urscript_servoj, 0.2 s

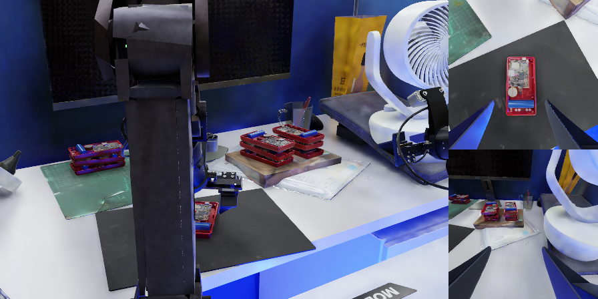R joints 0 3 0 -13 0 1, 236 -304 119, 96 -1 -28, -1 -100 0, 88. L joints -29 90 48 -16 4 7, 318 114 51, 42 -32 -85, -60 -80 1, 85. Camera -327 438 427, 81 -48 -35, -51 -86 -1
servoj([0.0062, 0.0486, 0.0077, -0.2221, 0.0014, 0.0155]) # right
rq_move(0) # right
servoj([-0.5012, 1.5693, 0.8400, -0.2753, 0.0742, 0.1172]) # left
rq_move(8) # left

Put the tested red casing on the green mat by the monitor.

servoj([-0.5107, 1.6799, 0.8416, -0.1478, 0.0710, 0.1100]) # left
rq_move(27) # left
